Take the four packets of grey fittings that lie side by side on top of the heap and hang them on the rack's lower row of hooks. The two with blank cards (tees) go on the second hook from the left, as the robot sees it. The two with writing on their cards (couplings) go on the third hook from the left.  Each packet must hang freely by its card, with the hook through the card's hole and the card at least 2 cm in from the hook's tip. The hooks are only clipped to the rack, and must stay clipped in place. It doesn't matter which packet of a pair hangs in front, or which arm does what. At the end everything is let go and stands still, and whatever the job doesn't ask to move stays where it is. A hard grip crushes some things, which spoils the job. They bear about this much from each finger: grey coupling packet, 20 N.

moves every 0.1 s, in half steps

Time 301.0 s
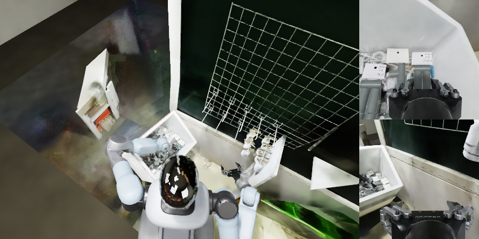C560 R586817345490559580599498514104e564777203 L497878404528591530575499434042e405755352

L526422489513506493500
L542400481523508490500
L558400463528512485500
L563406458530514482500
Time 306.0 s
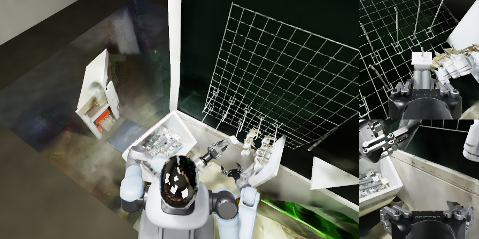C560 R586817345490559580599498514104e564777203 L579772370575473561565546440042e432782346

L525512543500496491500e528528481
L521512538499496493500
L517510532
L509504516
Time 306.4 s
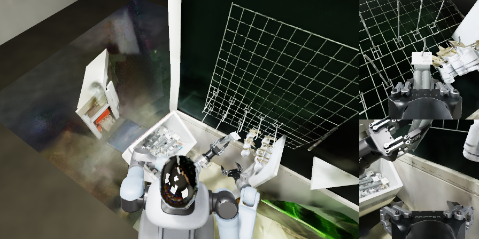C560 R586817345490559580599498514104e564777203 L583774377572470562568544441042e437785344

L509504514500500496500e508514489
L511502513e512516486
L510506515499498497500
L507502513
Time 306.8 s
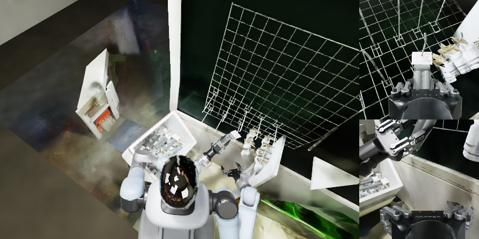C560 R586817345490559580599498514104e564777203 L584775380572469562569542442042e439787342

L508500511499498497500
L509502514
L508500511500500496500
L503502506
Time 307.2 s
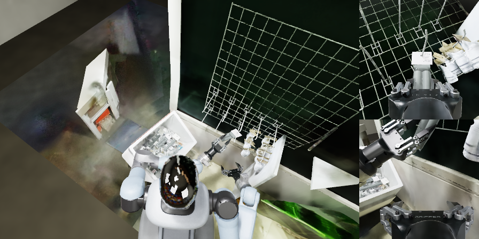C560 R586817345490559580599498514104e564777203 L585776382571468563570541442042e441788342

Le502508492
Le500508491
hold
hold
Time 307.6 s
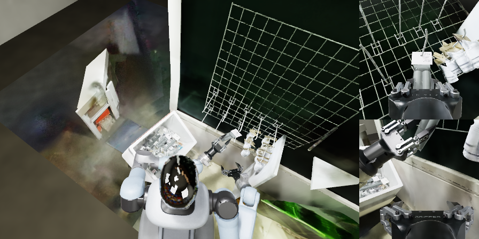C560 R586817345490559580599498514104e564777203 L586776382571467563571541442042e441788341

hold
L500498500500500500515
L500498500500500500515
L500500500500500500512
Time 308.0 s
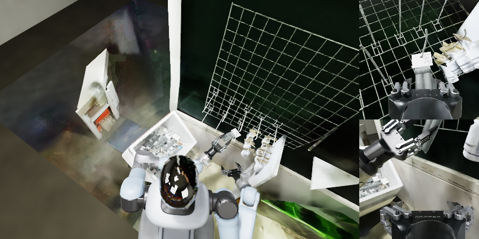C560 R586817345490559580599498514104e564777203 L586775382570467563571541442054e441788341

hold
hold
hold
hold
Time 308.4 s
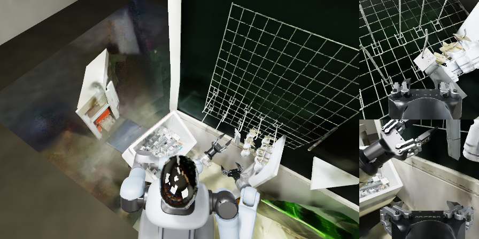C560 R586817345490559580599498514104e564777203 L586775382570467563571541442057e440789341

L486506488
L472514476
L453532477495498504500
L443542484492498507500
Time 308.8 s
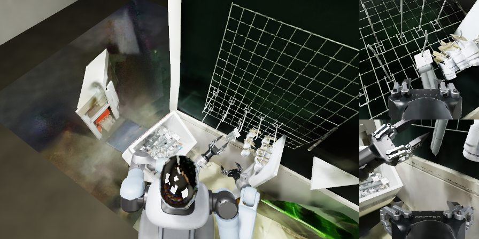C560 R586817345490559580599498514104e564777203 L579779379571469564570541442057e435789339

L447536490492498507500e444512473
L449538502489496508500e447510472
L446542512485496510500
L442544519485496512500
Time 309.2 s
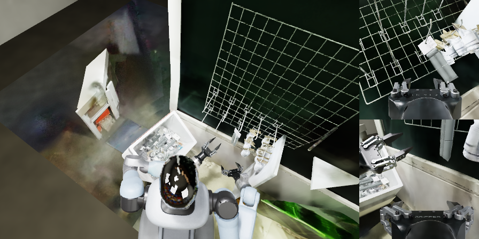C560 R586817345490559580599498514104e564777203 L568788380571480568569541440057e424790335

L465522511492496507500
L468522510492496507500e470500484
L457534518486496509500
L441544526483494511500
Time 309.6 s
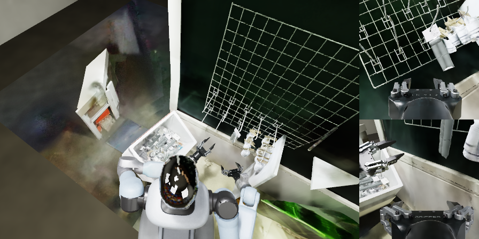C560 R586817345490559580599498514104e564777203 L560795384570491571568541439057e416789332

L465522515490496506500
L466522514489496508500
L456536520485494512500
L443540526485492512500e456492477
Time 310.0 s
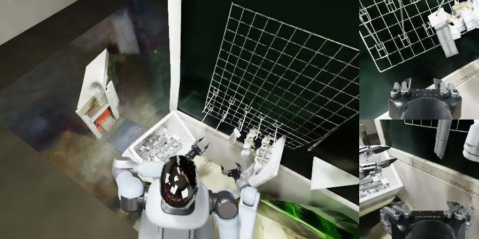C560 R586817345490559580599498514104e564777203 L551802388567503574567540437057e409786330

L467520514492496507500e475498480
L465524515489496508500
L454534519485494510500
L440538527485492512500
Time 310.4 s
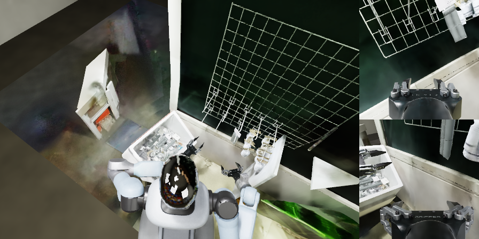C560 R586817345490559580599498514104e564777203 L542809391564515576567538436057e403784327

L467520514490496506500
L465518515492496507500
L453532520485494510500
L439538529484492514500e470488480
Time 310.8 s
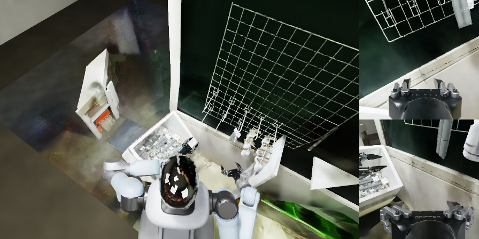C560 R586817345490559580599498514104e564777203 L534816395559526576566537435057e397782326

L466516518492494507500e483498484
L465520515490494506500
L452534518484494509500
L439536526482492513500
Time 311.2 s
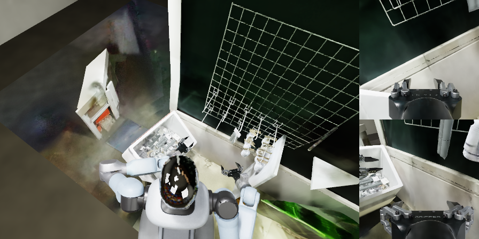C560 R586817345490559580599498514104e564777203 L525823398554538575567535434057e393780324

L466516518492494507500
L467514516492494507500e489494492
L451530519485492510500
L437536525483492511500
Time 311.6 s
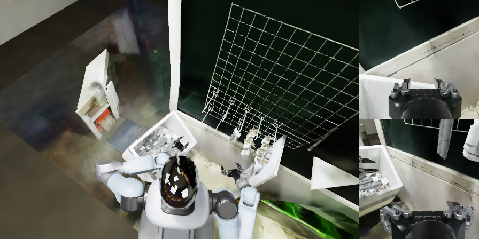C560 R586817345490559580599498514104e564777203 L516829401548549573567533434057e390777322

L463520514490496506500
L460518520491494509500
L449532519485492510500
L436534527485490512500
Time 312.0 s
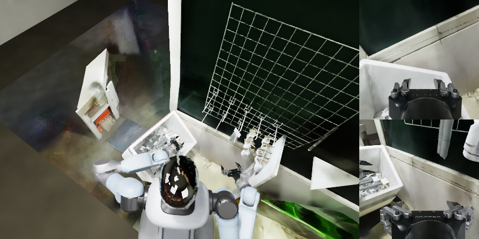C560 R586817345490559580599498514104e564777203 L507835404541559569568531434057e388775322

L460520520491494509500
L461518518492494507500
L449532516485492508500e489470517
L433538524483490511500e487464520
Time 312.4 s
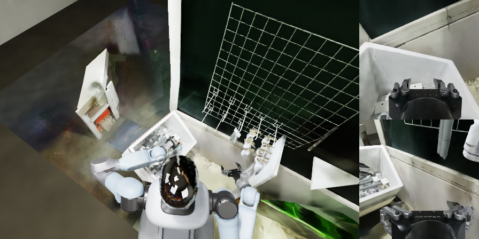C560 R586817345490559580599498514104e564777203 L497842407534568565570528434057e386771323

L459518521493496510500
L460522515491496509500
L448536513484492509500
L434540522483490511500e493468521
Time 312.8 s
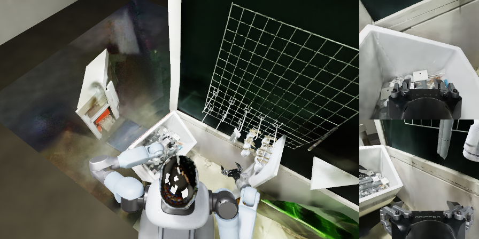C560 R586817345490559580599498514104e564777203 L488848409527577559571526434057e385768326

L458520519492494507500e496466525
L457522518494496508500
L448536513486494509500
L439540517484490509500
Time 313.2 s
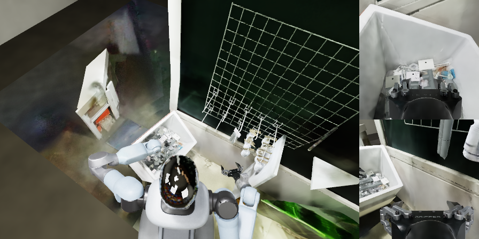C560 R586817345490559580599498514104e564777203 L479855411520583552572524435057e384763329

L458524516490492506500e503470524
L472522515495496504500e505468530
L475524514497498505500
L477528508495498504500
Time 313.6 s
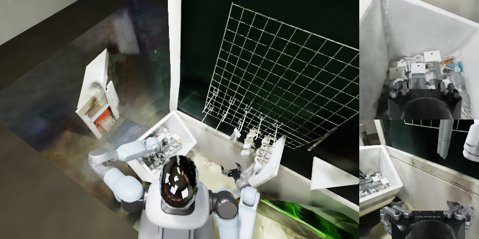C560 R586817345490559580599498514104e564777203 L473860413516586549573523436057e385759333

L482522509495498502500
L485518508496498503500e508474524
L485514508e507470529
L486510509498500504500
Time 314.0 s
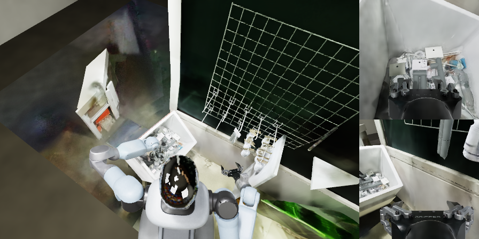C560 R586817345490559580599498514104e564777203 L471864414515587547574522436057e386756336

L486510506
L490510506498498504500
L491512504e509480521
L494506503e508478520
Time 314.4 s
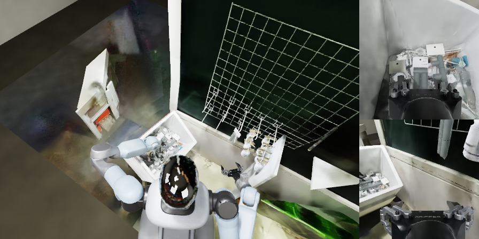C560 R586817345490559580599498514104e564777203 L470866414514588545574521436057e387755338

L490500506
L494498506
L496500503
L496500503
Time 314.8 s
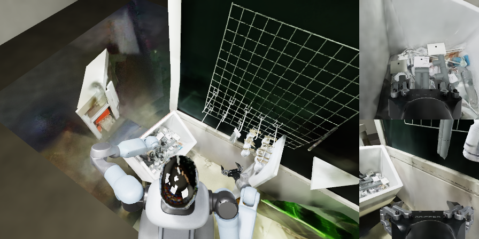C560 R586817345490559580599498514104e564777203 L469866415513588546574522436057e388753339

hold
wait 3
L499506502
L500512504498500499500
L501516503
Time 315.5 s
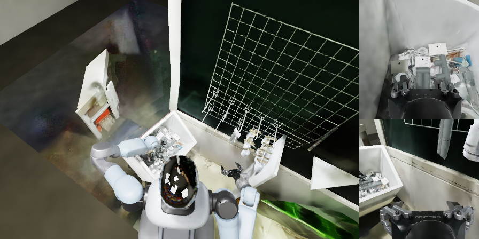C560 R586817345490559580599498514104e564777203 L468867416513588546574522436057e388753339

L502516501e510488515
L502516496499500497500e509484516
L499512502
L498514504
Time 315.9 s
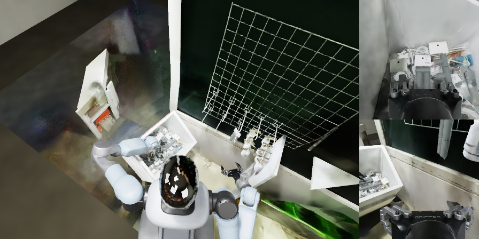C560 R586817345490559580599498514104e564777203 L468870416514588546575521437057e390752342

L504514502
L503516499
L499516497e511494513
L501516498e512492515
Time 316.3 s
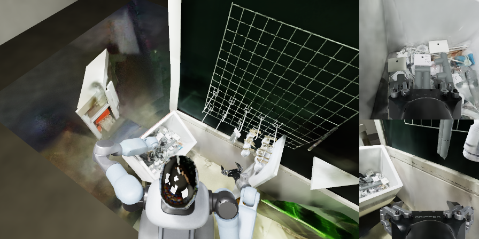C560 R586817345490559580599498514104e564777203 L468872416514588545575521437057e391752343

L501514503
L501514503
L502516501
L501516498
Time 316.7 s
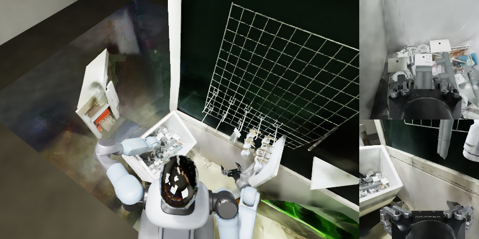C560 R586817345490559580599498514104e564777203 L468875418514588546575521437057e393752344

L502510496
L502504496
L503504495
L503504495
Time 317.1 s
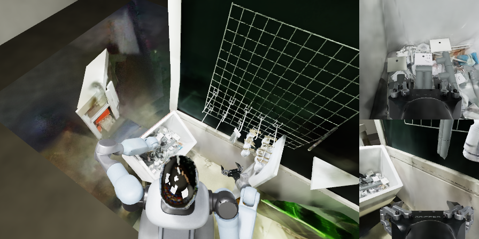C560 R586817345490559580599498514104e564777203 L468875418514588546574521437057e393752344

L502502496e503494506
hold
hold
hold
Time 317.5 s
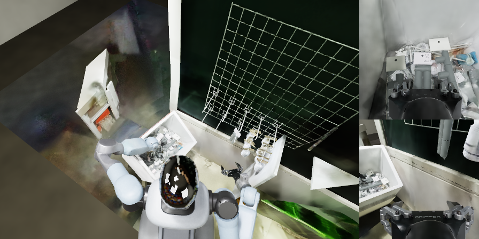C560 R586817345490559580599498514104e564777203 L468876417514588545574521436057e393752345

hold
L502500501500500500495
L502500501500500500495
L500500500500500500490
L497500501500500500490
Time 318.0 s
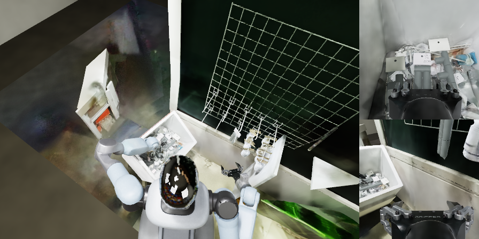C560 R586817345490559580599498514104e564777203 L469875417515588545574521436049e394752345

L498500499500500500490
L498500499500500500490
L497500501500500500490
L497500501500500500490
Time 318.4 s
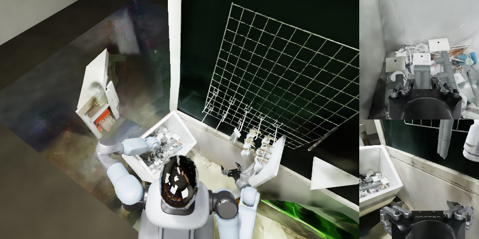C560 R586817345490559580599498514104e564777203 L469875417515588545574520436042e394752345

L498500499500500500495
L500500500500500500495
L500500500499500502495
L500500500499500502505
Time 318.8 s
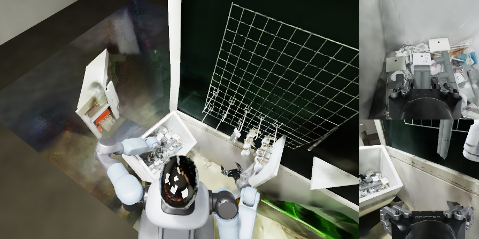C560 R586817345490559580599498514104e564777203 L468875417514588545574521436042e393751345

hold
hold
hold
L509480496503500499500
L515458492504502497500
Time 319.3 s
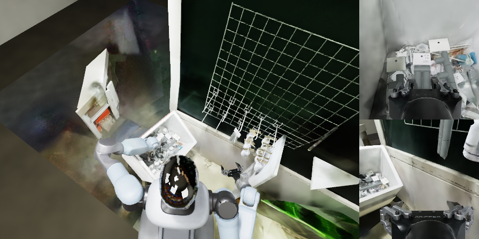C560 R586817345490559580599498514104e564777203 L469873417514588546574521436042e393751345

L542430481511506492500
L561410478517510489500
L582412464521514486500
L584416465524514485500
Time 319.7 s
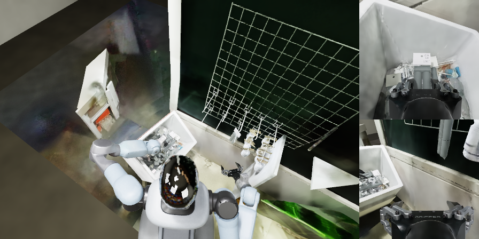C560 R586817345490559580599498514104e564777203 L481857413523580556571525434042e388748342

L587424455525514484500
L585428455525514482500e488522480
L585436446523516483500e491530479
L583434449524516481500
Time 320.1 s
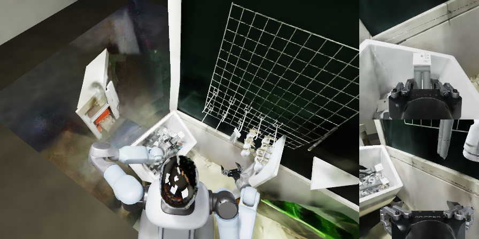C560 R586817345490559580599498514104e564777203 L498841405538564567567530433042e387751339

L585432450526516480500
L583436449525514482500
L584438445524514481500
L583436446524516481500e515544490
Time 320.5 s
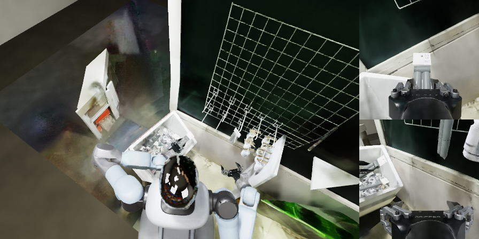C560 R586817345490559580599498514104e564777203 L515826396553543573565535432042e390756340

L579438445524516481500e515548488
L578434446524514481500
L578432446524514481500
L576432445524514481500
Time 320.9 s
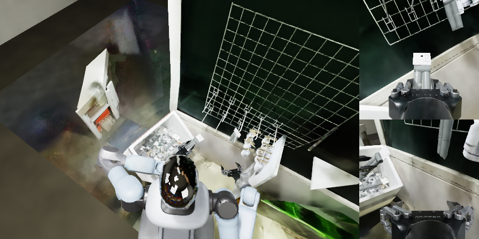C560 R586817345490559580599498514104e564777203 L531811386565521573563540433042e395764339

L575434444524512481500e536548496
L574434446524512481500e540552494
L572436450522510480500
L571430452524510481500
